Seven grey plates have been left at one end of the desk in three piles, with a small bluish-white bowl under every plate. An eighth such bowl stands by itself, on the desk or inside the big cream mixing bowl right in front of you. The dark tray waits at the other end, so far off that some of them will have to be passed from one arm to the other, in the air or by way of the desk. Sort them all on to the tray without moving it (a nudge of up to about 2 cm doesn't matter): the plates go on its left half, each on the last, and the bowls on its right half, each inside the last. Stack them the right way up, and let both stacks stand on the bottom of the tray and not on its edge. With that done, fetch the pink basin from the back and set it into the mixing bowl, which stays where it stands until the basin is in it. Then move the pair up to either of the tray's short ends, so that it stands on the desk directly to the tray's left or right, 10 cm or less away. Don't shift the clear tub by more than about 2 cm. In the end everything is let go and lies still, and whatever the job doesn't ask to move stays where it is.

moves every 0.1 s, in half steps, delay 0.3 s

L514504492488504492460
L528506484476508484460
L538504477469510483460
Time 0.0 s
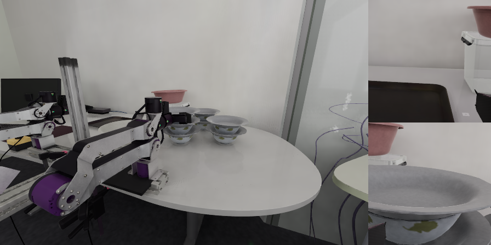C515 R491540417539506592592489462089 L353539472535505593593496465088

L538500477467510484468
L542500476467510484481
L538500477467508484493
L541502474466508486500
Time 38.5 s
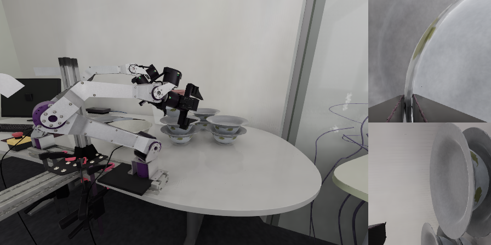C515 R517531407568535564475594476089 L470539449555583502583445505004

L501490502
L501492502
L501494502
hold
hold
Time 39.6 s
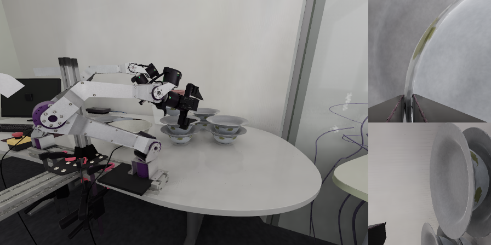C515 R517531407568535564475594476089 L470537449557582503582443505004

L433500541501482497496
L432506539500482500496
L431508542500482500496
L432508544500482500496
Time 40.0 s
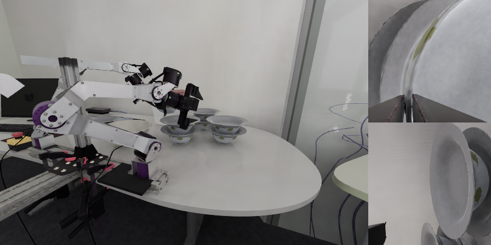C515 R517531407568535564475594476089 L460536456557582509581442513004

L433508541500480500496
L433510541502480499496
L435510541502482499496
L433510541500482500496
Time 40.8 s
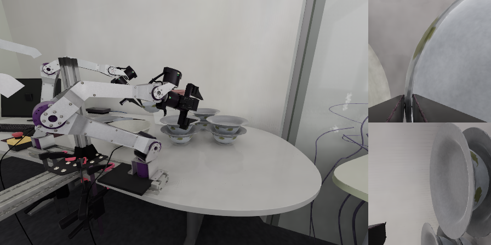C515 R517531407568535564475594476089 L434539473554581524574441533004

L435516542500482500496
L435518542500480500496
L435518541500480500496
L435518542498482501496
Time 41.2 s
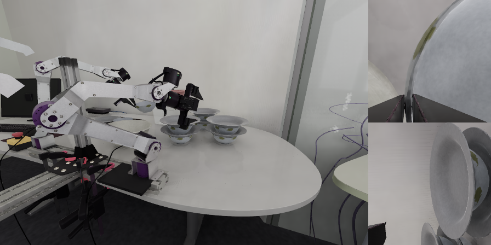C515 R517531407568535564475594476089 L424541481551580531569441541004

L435520542498482501496
L437520542499482503496
L436520540499482503496
L437520542498482501496
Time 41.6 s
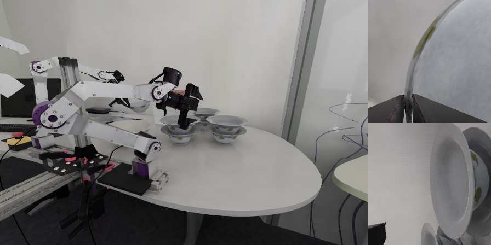C515 R517531407568535564475594476089 L410544490546580538562441551004

L437522542496480502496
L437524542497482503496
L439526541497482503496
L437530542497482503496
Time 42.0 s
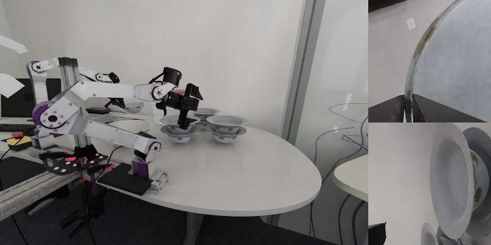C515 R517531407568535564475594476089 L398547498540581543555441559004

L438536539495482504496
L438538539495484504496
L442544537494484502496
L444550537494484502496
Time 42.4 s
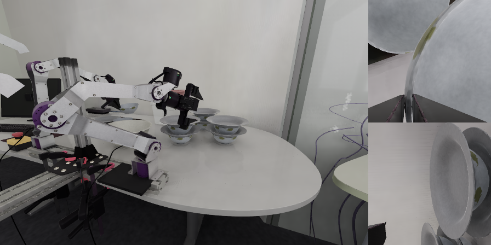C515 R517531407568535564475594476089 L386550506534582546548443567004

L467538518496492502496
L478546509496494502496
L486548508
L485552506496496502496
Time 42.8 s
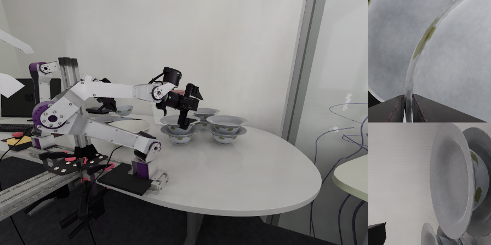C515 R517531407568535564475594476089 L375556513528583549540444572004

L489540500494498502496
L495534498
L499530498
L499532498
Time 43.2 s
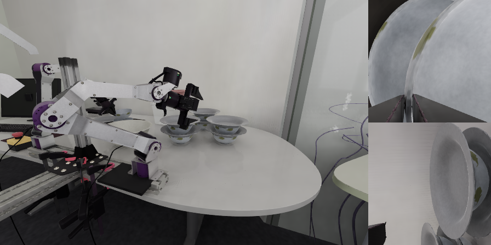C515 R517531407568535564475594476089 L373562515526583549538444573004

L500530496
L500528496
L500526496
L500526496
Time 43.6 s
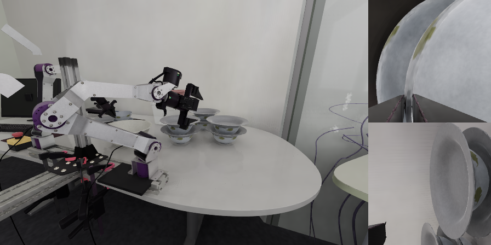C515 R517531407568535564475594476089 L372566516526583549538445574004

L500526496
L500520496498502501524
L500514496498502501524
L500512494496500502517
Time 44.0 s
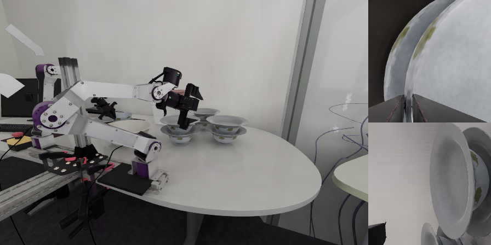C515 R517531407568535564475594476089 L372569515526583549538445574004

L499516492
L498518490494502502500
L498514490
L499512492
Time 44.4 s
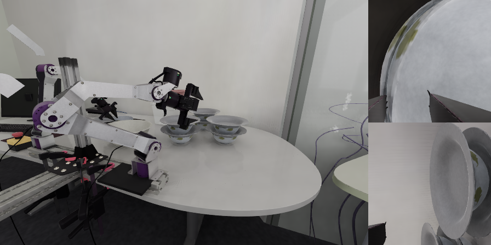C515 R517531407568535564475594476089 L373569516526582550538443573027

L500510494
L498506496
hold
hold
hold
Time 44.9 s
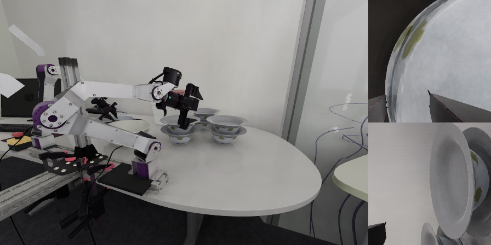C515 R517531407568535564475594476089 L372570516526583550538444574027

hold
L492476486
L486452471
L507438465506512498500
L532438467513524495500
L552458465512530493500
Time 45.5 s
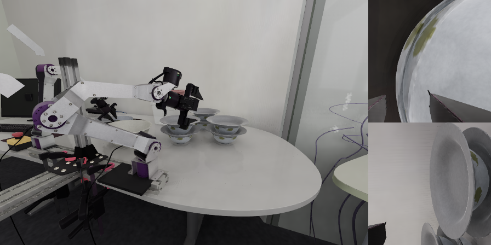C515 R517531407568535564475594476089 L371570513525584547539446575027

L565470464510536492500
L571476468510538492513
L571478472511536491513
L573482473511538489507
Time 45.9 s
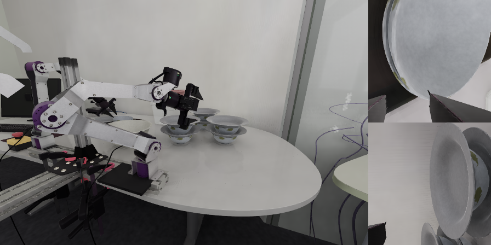C515 R517531407568535564475594476089 L377561507536581546549441564027

L573484473511538489500
L573484473511536489500
L576486474508538488500
L577486476506538489500
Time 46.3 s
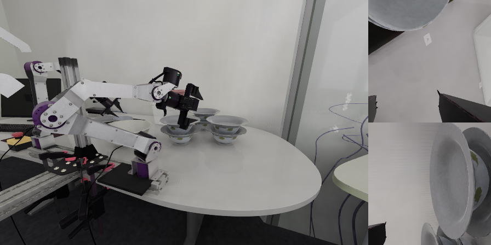C515 R517531407568535564475594476089 L389558501551576540559435549039

L576488479506538489500
L576488479506538489500
L576488479504538490500
L577484481502538490500
